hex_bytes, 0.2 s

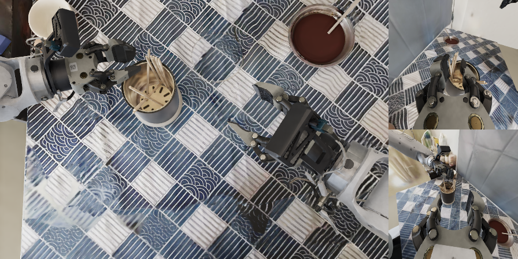R 62 537 94, -80 22 56, 56 -7 83, 60. L -128 647 198, 96 14 24, 27 -19 -94, 23. Camera 866, -2 99 11, 100 2 0

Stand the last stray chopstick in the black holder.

80080080080080080080892D8417577FD7F27F6BBA
